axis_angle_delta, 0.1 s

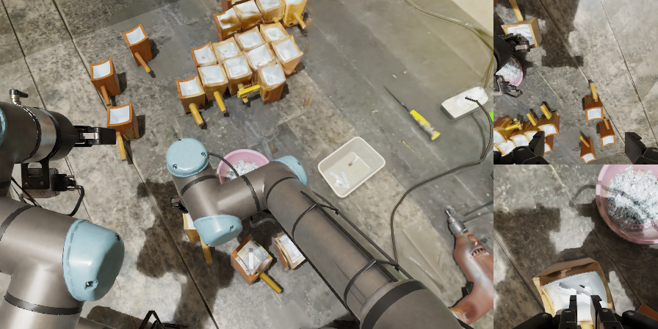R 340 95 132, 0 0 -100, -4 -100 0, 18. L 379 284 443, 50 0 -87, -1 100 0, 88. Camera 29 4 1024, 45 -3 -89, -2 -100 2

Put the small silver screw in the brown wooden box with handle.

right position: 0.0 0.0 1.0; gripper: 2.4
